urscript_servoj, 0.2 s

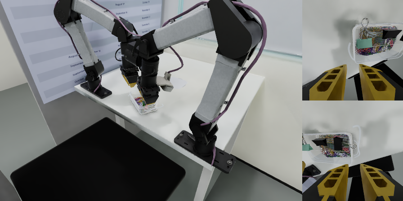R joints 89 82 55 -54 4 115, 13 -44 85, 6 16 -99, -43 -89 -17, 24. L joints -63 73 47 -59 9 -39, 73 110 77, -9 -15 -98, -41 -90 17, 24. Camera -410 -424 471, 63 53 -56, 65 -76 0
servoj([1.5591, 1.4260, 0.9644, -0.9507, 0.0636, 2.0072]) # right
rq_move(190) # right
servoj([-1.0994, 1.2727, 0.8207, -1.0255, 0.1510, -0.6793]) # left
rq_move(190) # left

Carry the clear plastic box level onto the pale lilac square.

servoj([1.5731, 1.4479, 0.9627, -0.9104, 0.0868, 2.0165]) # right
rq_move(191) # right
servoj([-1.0915, 1.2851, 0.8182, -0.9951, 0.1637, -0.6560]) # left
